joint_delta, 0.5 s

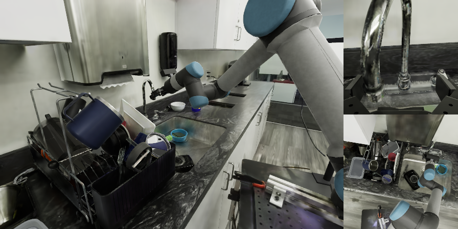R joints -202 -52 95 -190 -75 -9, 820 -124 212, 85 -8 -53, -9 -100 0, 82. Camera 242 564 432, 54 -77 -35, -82 -57 -1

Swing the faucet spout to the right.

R468506494508525482500
